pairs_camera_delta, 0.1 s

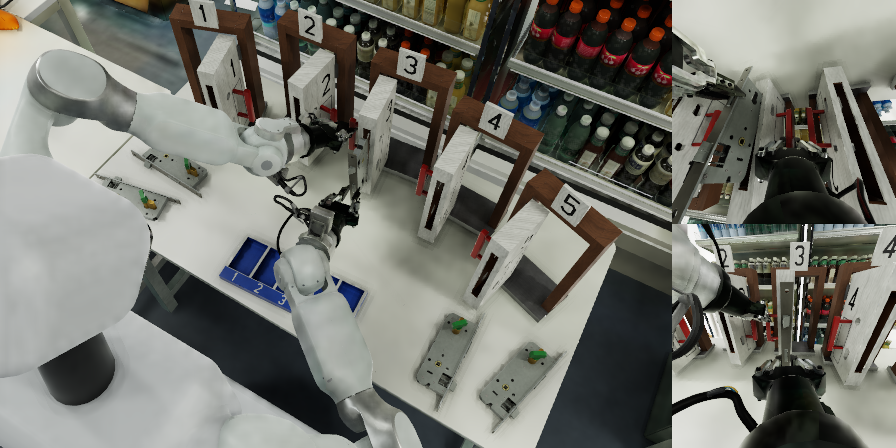R 42 -81 1280, 36 -57 74, 93 33 -20, 20. L 38 -222 1304, 60 -28 75, -72 -60 35, 16. Camera 1179, 0 -51 -86

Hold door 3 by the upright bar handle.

R: position x=+4 y=-8 z=+0 rotation rx=-0.4 ry=+0.1 rz=+0.5 grip=-20 | L: position x=+0 y=+0 z=+0 grip=-6
